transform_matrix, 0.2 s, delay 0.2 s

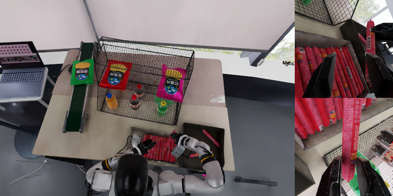R 250 -183 118, 46 45 -77, 23 78 59, 16. L 217 -73 97, 58 -78 -22, -42 -52 75, 38. Camera -10 -43 1113, 44 1 -90, 5 -100 1
right matrix: -0.860 0.228 0.456 0.250 0.442 0.778 0.446 -0.183 -0.253 0.586 -0.770 0.118; gripper: 0.016
left matrix: 0.697 -0.420 0.582 0.217 0.342 -0.518 -0.784 -0.073 0.630 0.745 -0.217 0.097; gripper: 0.038

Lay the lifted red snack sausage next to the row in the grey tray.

right matrix: -0.892 0.048 0.450 0.260 0.296 0.815 0.498 -0.156 -0.342 0.578 -0.741 0.119; gripper: 0.000
left matrix: 0.685 -0.451 0.573 0.212 0.366 -0.466 -0.805 -0.086 0.630 0.761 -0.154 0.097
